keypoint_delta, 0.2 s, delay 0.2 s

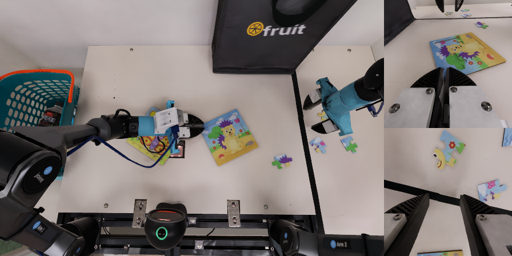R 381 547 194, 2 100 4, 24 4 -97, 52. L 21 565 168, 91 39 11, 11 2 -99, 4. Camera 585, -1 96 28, 100 1 0

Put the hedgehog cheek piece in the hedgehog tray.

R567506517539500497471500497 L493517496490520504491521495
